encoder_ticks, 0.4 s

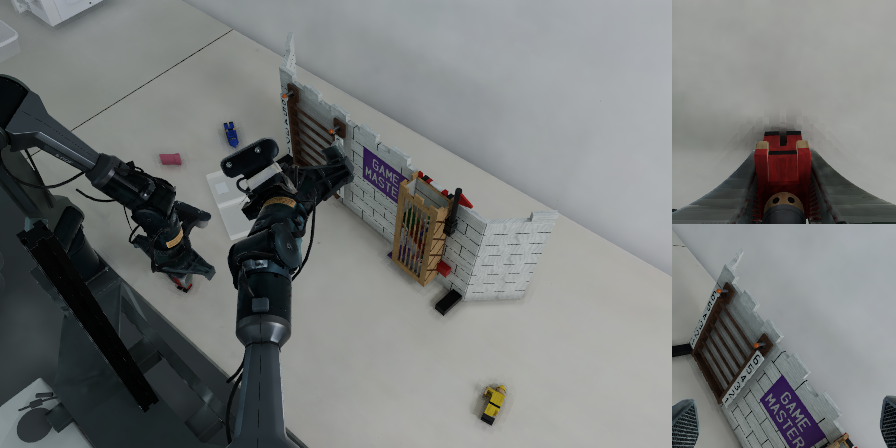R joints 48 65 -60 -30 24 0, 278 -62 377, 78 54 -32, 62 -58 53, 100. L joints -54 87 -33 -2 41 -69, 121 141 35, 0 1 -100, 32 -95 -1, 21. Camera -108 -512 1010, 43 43 -79, 70 -71 -1
2598,2791,1365,1705,2320,2045,100,1437,3036,1678,2027,2512,1259,21

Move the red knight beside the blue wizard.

2598,2791,1365,1705,2320,2045,100,1606,3049,1513,2035,2661,1382,0
